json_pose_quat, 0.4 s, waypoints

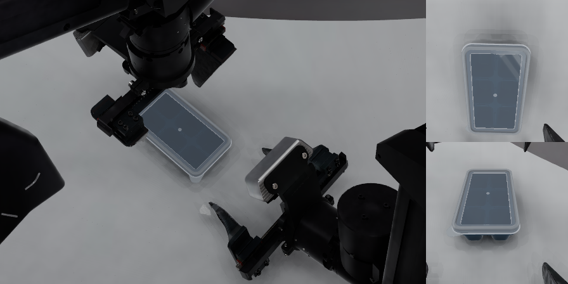R 313 -45 34, 58 73 -36, 78 -62 0, 88. L 374 45 94, 0 0 -100, 79 -62 0, 88. Camera 72 -24 684, 41 3 -91, 7 -100 0
{"right": {"position": [0.313, -0.045, 0.034], "rotation": [0.247, -0.744, -0.358, -0.508], "gripper": 0.088}, "left": {"position": [0.374, 0.045, 0.094], "rotation": [0.002, -0.899, -0.438, 0.000], "gripper": 0.088}}

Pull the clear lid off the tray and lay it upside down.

{"right": {"position": [0.312, -0.045, 0.033], "rotation": [0.247, -0.743, -0.359, -0.508]}, "left": {"position": [0.375, 0.037, 0.086], "rotation": [-0.001, -0.899, -0.438, 0.001]}}
